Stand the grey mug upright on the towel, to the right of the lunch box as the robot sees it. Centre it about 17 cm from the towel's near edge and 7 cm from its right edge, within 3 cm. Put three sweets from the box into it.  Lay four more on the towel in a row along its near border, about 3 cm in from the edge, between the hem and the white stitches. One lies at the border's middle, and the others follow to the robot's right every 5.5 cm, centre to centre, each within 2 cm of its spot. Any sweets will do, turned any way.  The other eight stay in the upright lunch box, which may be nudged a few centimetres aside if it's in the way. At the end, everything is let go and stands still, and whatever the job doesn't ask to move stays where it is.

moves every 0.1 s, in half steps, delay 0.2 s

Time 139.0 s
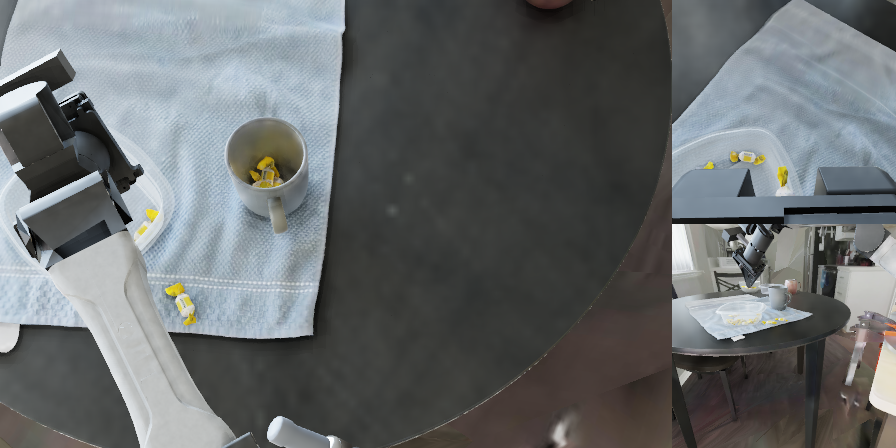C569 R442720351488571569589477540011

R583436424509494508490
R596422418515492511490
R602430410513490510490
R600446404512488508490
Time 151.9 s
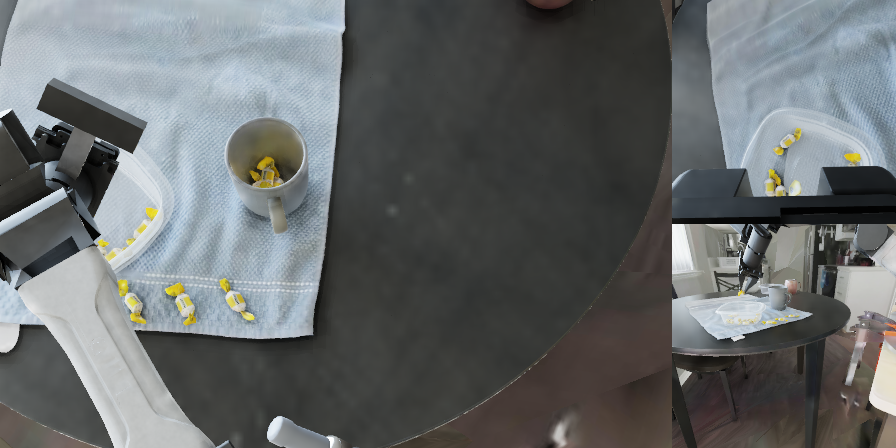C569 R428720343493575566588536469012

R502506499
R502512499
R500512500
R500512500
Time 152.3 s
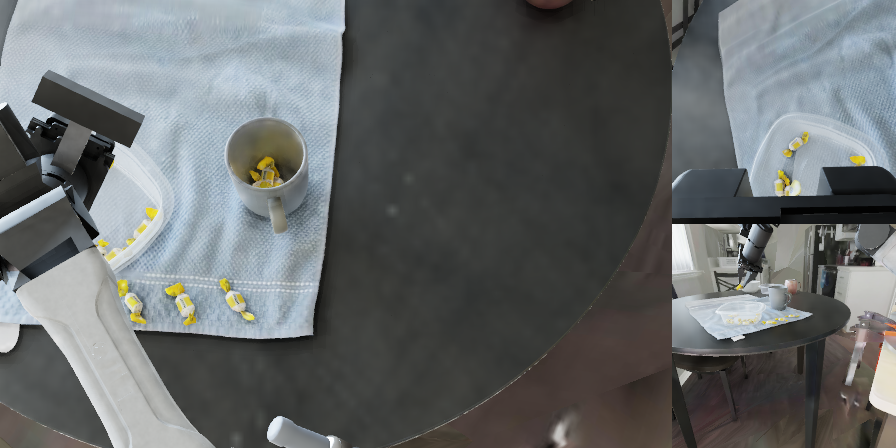C569 R428717343491573568587538470012

R500510500
R498510501
R498510501
R500510503
R500510503
R500510503
R498510501
R500512500
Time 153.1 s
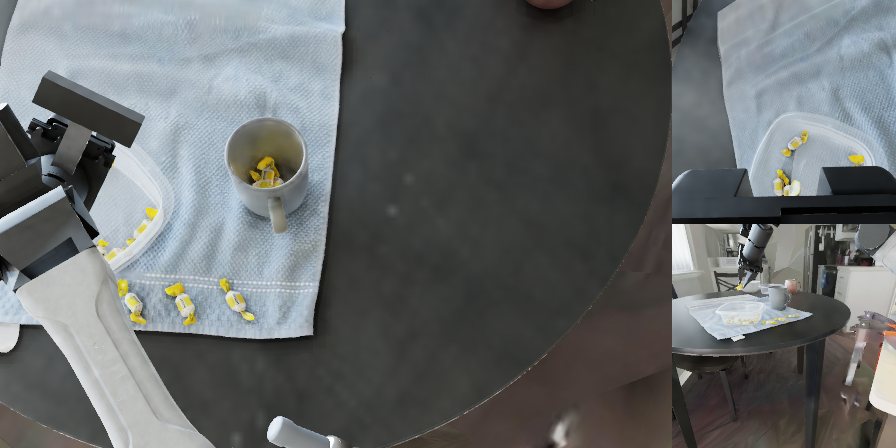C569 R428717343491573568587538470012

R500512500
R501512502
R515512495
R528510489497498497490
R555504475497496497490
R577466474503494500490
R604428474511492507490
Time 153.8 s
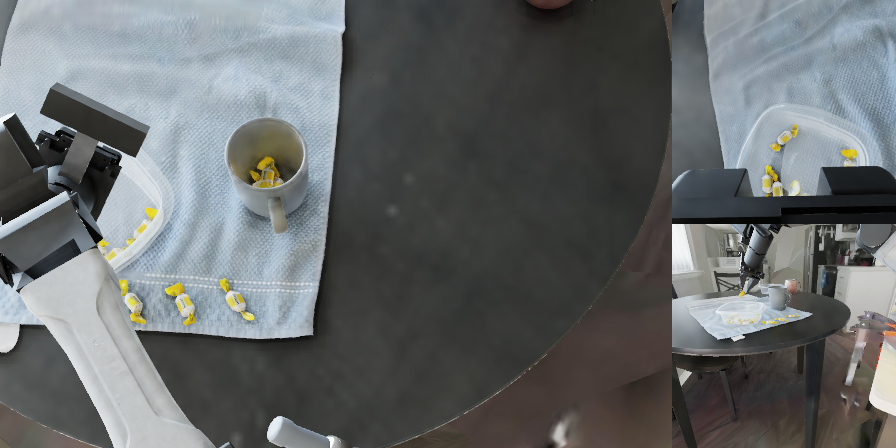C569 R430724340494577563589533468012

R617408480518490509490
R627416473516486507490
R630434465514484504490
R628454456508480501490
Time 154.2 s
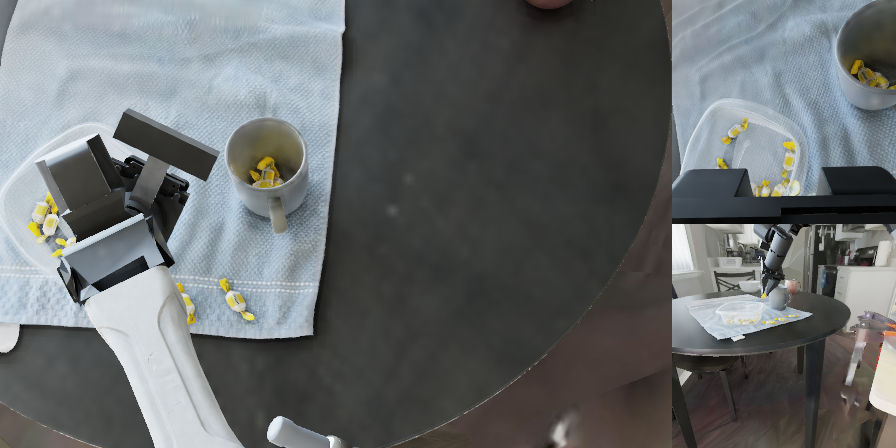C569 R449724333495581559589530466012

R630466449506480498490
R623480450506478498490
R620492450506478498490
R575540471507480499490
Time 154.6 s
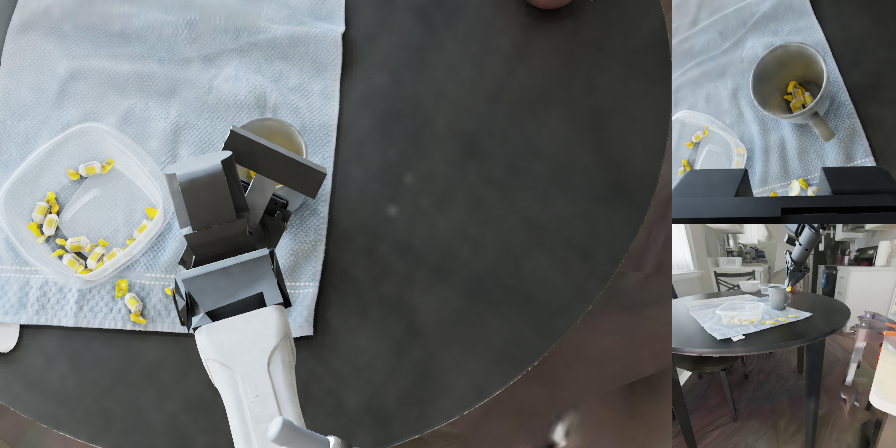C569 R473720325493581558590530468012

R529582491509482498490
R492602506510484499490
R478602514511484501490
R483576523513490500490
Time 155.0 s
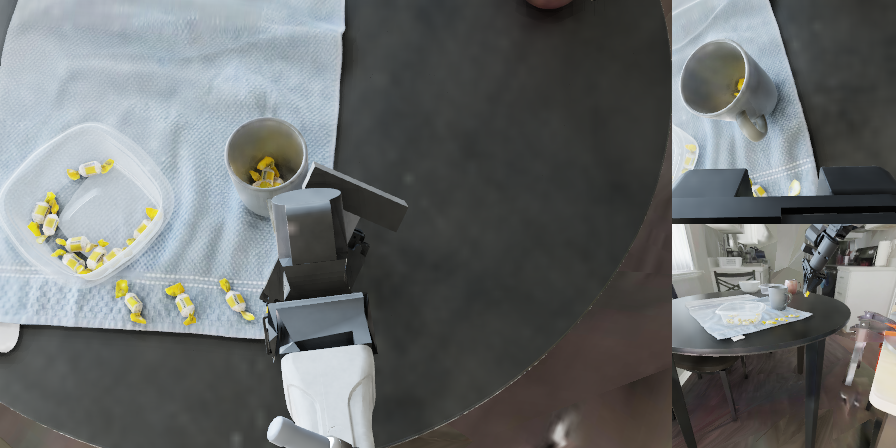C569 R488729319492583556591529470012

R488550523514492501490
R490526525516494500490
R491520521513494500490
R492514512510494499490
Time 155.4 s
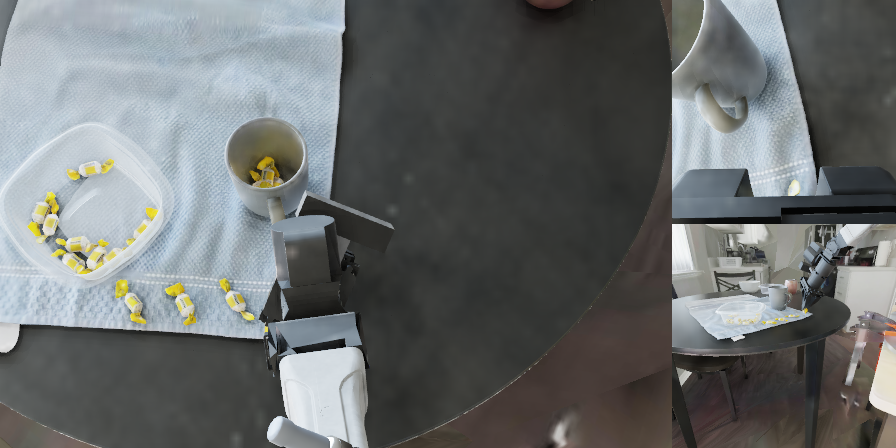C569 R486744320490583555592529473012

R494512502506494498490
R495508497503494497490
R495504497503494497490
R495504497503494497490
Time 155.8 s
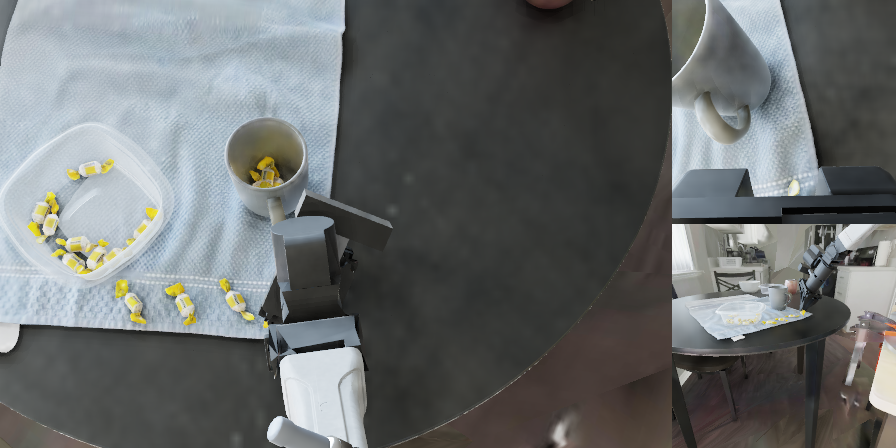C569 R486745322489580558592531474011

R496506495
R498506494502496499517
R499502496500498500517
R500498500500498500516
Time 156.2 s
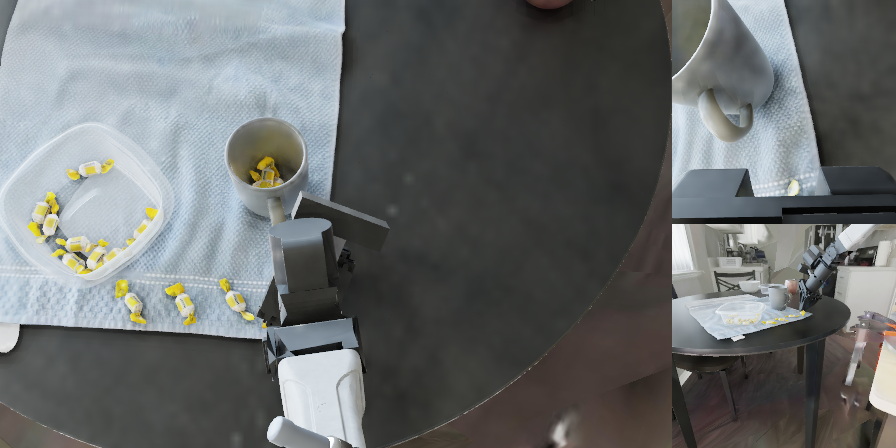C569 R485746322489580559592530476011

R500494503
R500494503
R500496503
R500496503
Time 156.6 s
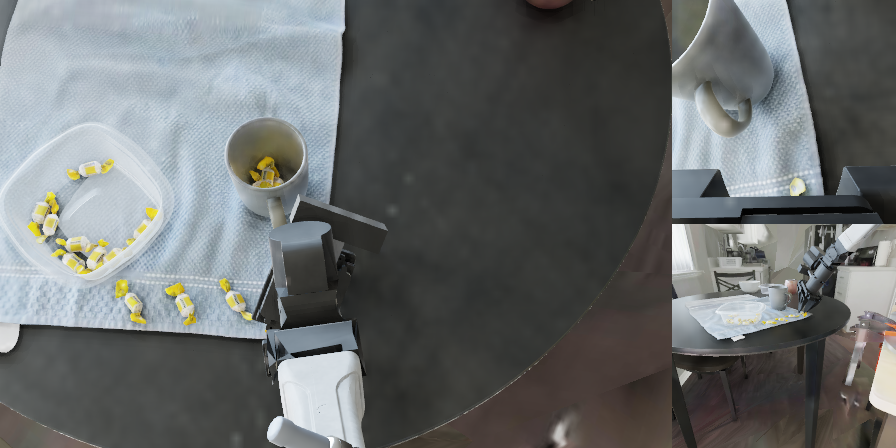C569 R485747321489580558593530477028

R500494503
R500496503
R500496503
R500496503
R500496503
R500496503
R500496503
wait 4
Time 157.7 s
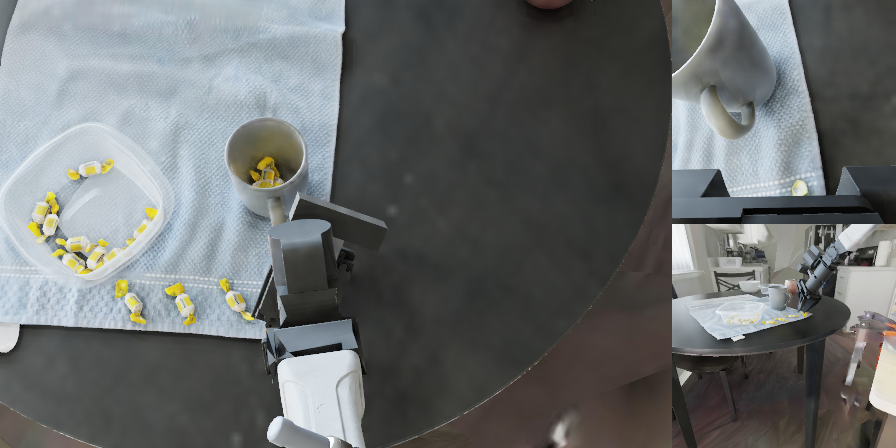C569 R485746322488580559593530478028

R499490508503500500500
R497480518507500502500
R500454513506500500500
R501434502
R503402482499500498540
R504374468497502500540
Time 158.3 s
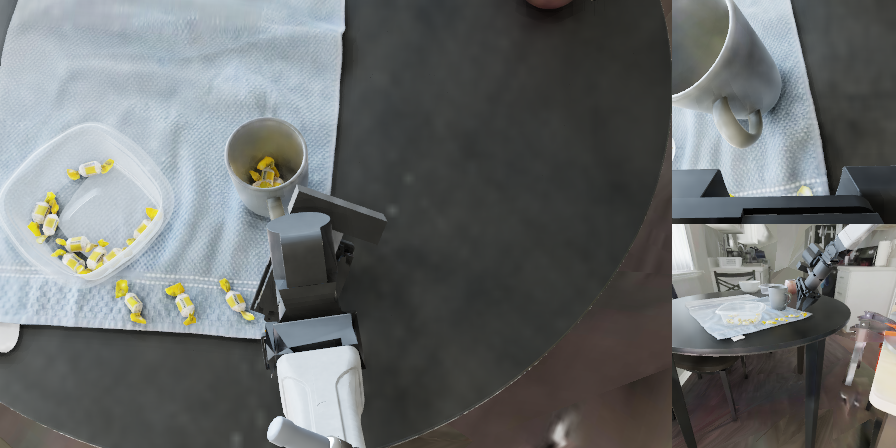C569 R485743324488579560593531478028

R502368456505482488532
R500384445512460477511
R497414429514442464500
R496436422515432459500
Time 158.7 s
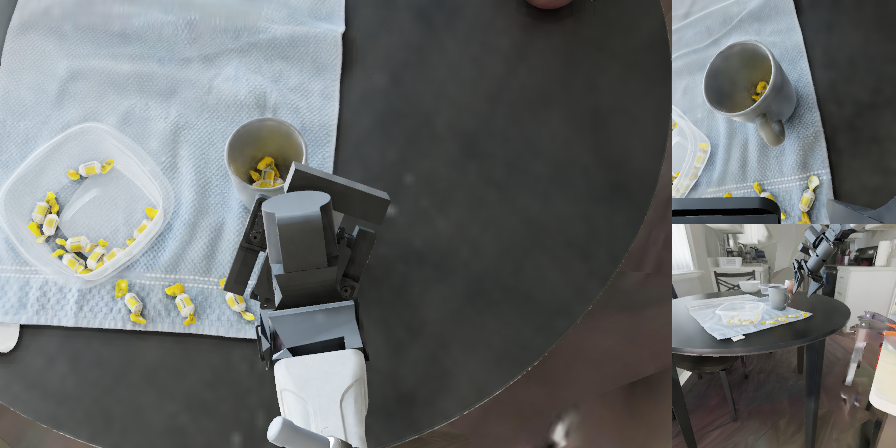C569 R485725322487577562594530482072

R497452426513434460500
R500464429512438461500
R503480445507450468500
R501492455505460475500
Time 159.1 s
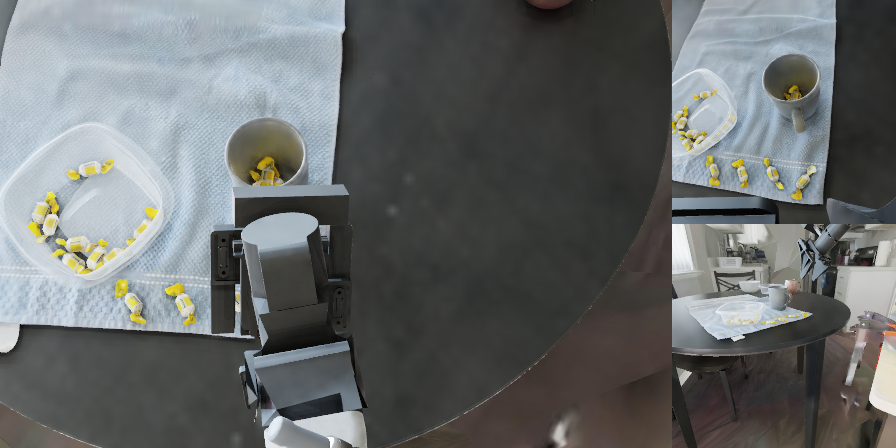C569 R484712314482573566598516509072

R503506466499474483500
R502512475498484488500
R502514480496490493500
R501512483497494497500
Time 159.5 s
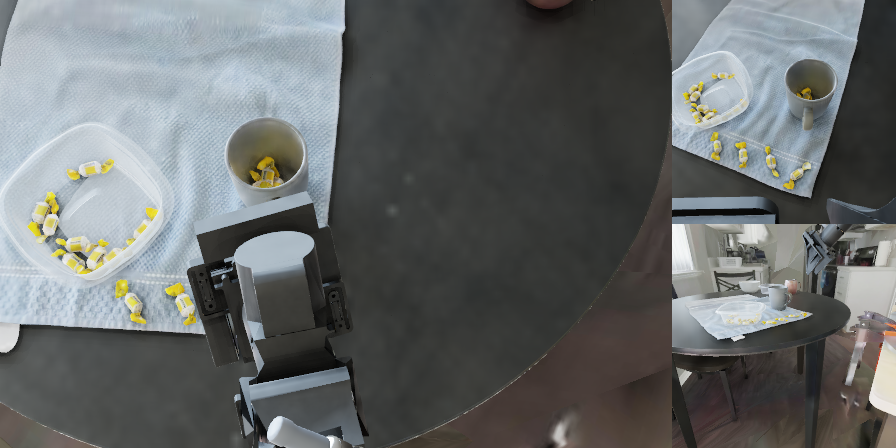C569 R484706310477572566595503530072

R500512484
R500510484
R500508487
R500500494
